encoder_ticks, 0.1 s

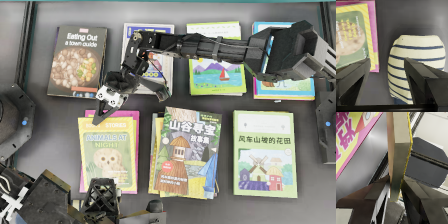R joints -17 55 -35 -107 -69 -27, -6 176 103, -79 48 -38, -43 1 90, 10. L joints -35 13 6 6 74 -37, -212 129 137, 12 -1 -99, -99 0 -12, 36. Camera -169 0 809, 25 2 -97, 2 -100 -2
1857,2677,1650,832,1264,1744,10,1647,2199,2118,2116,2891,1630,36

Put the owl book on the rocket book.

1861,2682,1641,835,1271,1740,0,1647,2199,2118,2116,2891,1630,36
